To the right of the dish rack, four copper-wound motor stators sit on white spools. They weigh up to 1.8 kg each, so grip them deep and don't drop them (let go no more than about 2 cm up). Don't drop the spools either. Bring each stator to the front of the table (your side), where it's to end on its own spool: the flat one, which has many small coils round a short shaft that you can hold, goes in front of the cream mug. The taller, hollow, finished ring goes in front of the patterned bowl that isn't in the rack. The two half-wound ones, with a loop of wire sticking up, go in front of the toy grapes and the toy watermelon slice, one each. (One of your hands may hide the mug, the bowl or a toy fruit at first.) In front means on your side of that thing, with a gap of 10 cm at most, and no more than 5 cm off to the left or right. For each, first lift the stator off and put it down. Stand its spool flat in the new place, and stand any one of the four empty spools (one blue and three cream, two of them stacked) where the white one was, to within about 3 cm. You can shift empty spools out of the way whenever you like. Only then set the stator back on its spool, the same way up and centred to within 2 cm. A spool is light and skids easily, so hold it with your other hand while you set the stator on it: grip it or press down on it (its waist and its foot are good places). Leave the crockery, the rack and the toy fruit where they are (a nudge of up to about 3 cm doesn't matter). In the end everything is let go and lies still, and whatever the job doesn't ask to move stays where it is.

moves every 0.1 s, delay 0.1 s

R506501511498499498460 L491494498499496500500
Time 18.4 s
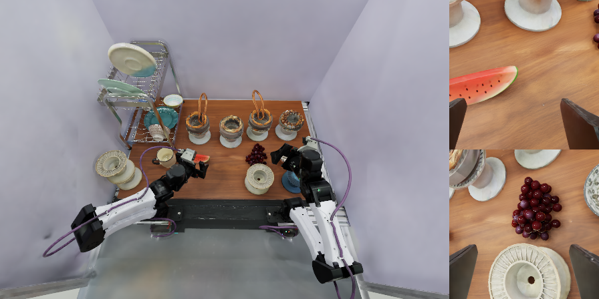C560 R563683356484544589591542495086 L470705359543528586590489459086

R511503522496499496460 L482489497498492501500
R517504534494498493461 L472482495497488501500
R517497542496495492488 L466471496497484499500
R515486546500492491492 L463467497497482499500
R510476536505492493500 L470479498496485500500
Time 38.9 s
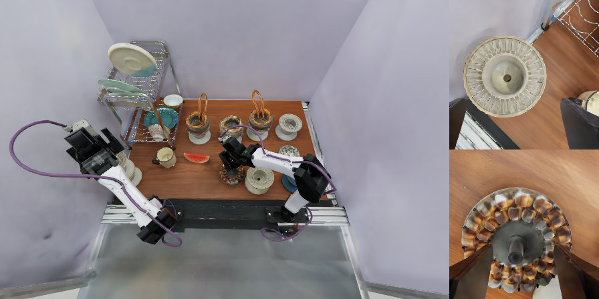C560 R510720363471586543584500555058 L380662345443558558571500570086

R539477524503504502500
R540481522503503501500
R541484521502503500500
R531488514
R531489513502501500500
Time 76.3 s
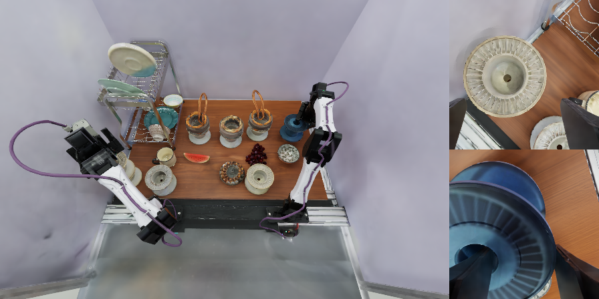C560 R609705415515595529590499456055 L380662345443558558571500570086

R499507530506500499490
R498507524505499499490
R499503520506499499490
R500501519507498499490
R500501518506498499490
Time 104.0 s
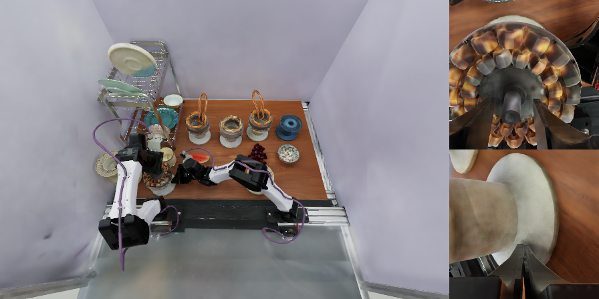C560 R431735344414547520551577539000 L420705345505593535599500485035

R505511499500501496500 L500481495504500499500
R500499500501500501500 L500473500509500499500
R494486502502500505500 L500468504512500499500
R494487502502500504500 L500473504510500499500
R495489501501500504500 L500479504508500500500
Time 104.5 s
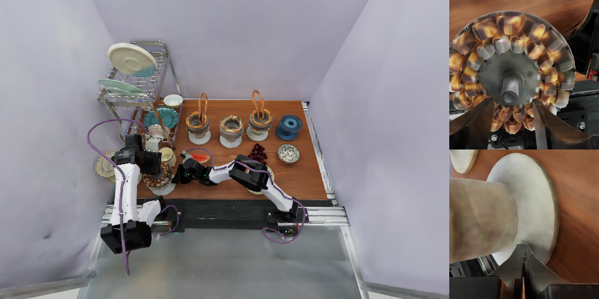C560 R431735344414547520551577539000 L420700343507592539599499486035

R495489501501500504500 L501487503505501500500
R495489501501500504500 L500490503503500500500
R495489502501500504500 L500490504504500500500
R495489501501500504500 L499490504504500500500
R495489501501500504500 L499491504504500501500
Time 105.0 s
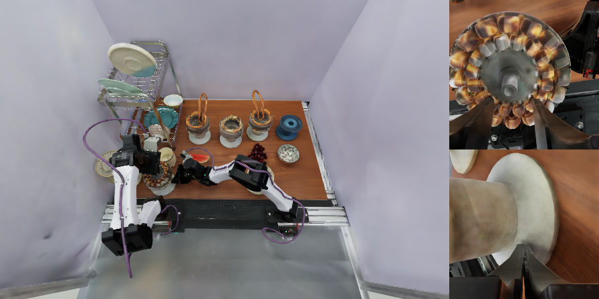C560 R431735344414547520551577539000 L421698343507591541599499485035

R495489501501500503500 L499493503503500501500
R496489501501500503500 L500496501
R496489502501500503500 L500498501
R496489501501500504500
R495489501501500504500
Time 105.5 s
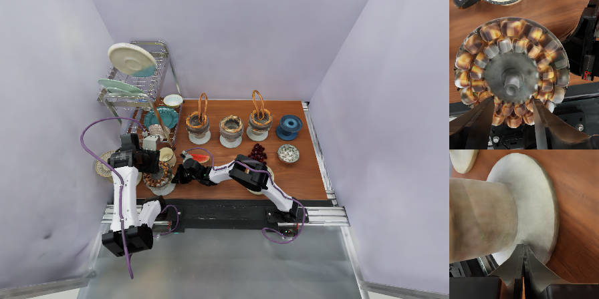C560 R431735344414547520551577539000 L420696343507589544599500485035

R496489501501500503500
R496489501501501503500
R496489501501500504500
R496489502501500504500
R496489501501500503500
R504486503504501501500 L498496500502497500522
R512482505506502498500 L496492499504494500522
R525477511509502495500 L494487499507490499516
R537473518511503492500 L493484498509488499500
R542465523512503493500 L492483498509486499500
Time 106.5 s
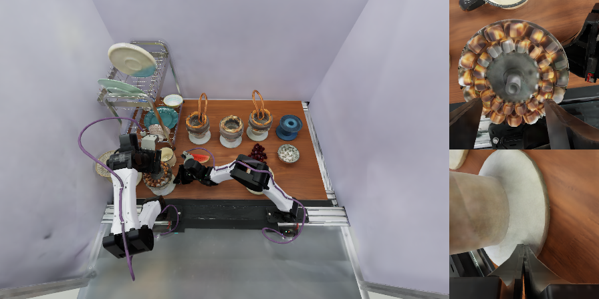C560 R435737343417552521556572541000 L420693343505587548599501489057

R527459523511502499500 L495488498506489499500
R523451526511502502500 L495489498506489499500
R521446526511501504500 L494489498507487499500
R527444527512501503500 L492485498509485499500
R520443525511501505500 L492487499507487499500
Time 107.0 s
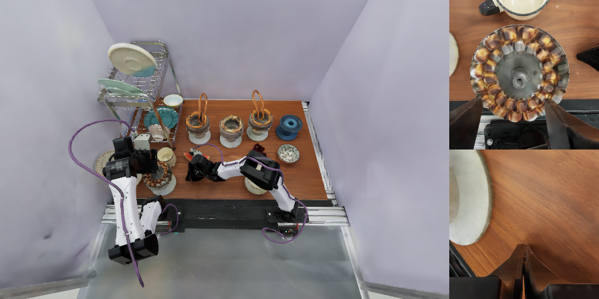C560 R449737348426563524566561544000 L418688343500582557600501499057

R520442526511501506540 L492486500507487500500
R522445525511500504540 L492486500508487500500
R529448526511500502540 L491486500508486501500
R522450523510500504520 L492488501508488501500
R522450524510499504515 L492488502507490501500
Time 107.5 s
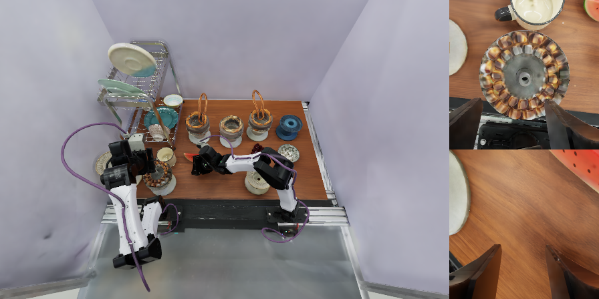C560 R463729357433568529572551547046 L416683341490576564599500515057

R524451522510498503508 L493489503507491501500
R529452524510498502500 L493488504507491501500
R523453521510498503500 L493490504506492501500
R524452521510498503500 L495492505505495501500
R524454520509497503500 L496494506504497501500
